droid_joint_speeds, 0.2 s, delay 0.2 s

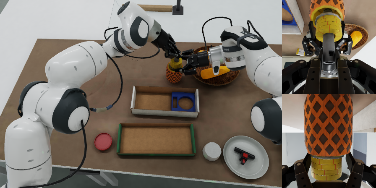R joints 9 44 -2 -83 79 103 56, 683 -40 115, -5 95 -30, -100 -6 0, 70. L joints -12 39 -21 -75 -31 127 -101, 688 -48 189, 3 -66 -75, 100 5 0, 25. Camera -4 16 949, 52 10 -85, 10 -99 -6

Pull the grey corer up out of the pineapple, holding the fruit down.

[0.00, 0.00, 0.00, 0.00, 0.00, 0.00, 0.00, 0.20, -0.01, -0.05, 0.00, 0.26, 0.06, -0.25, -0.18, 1.00]
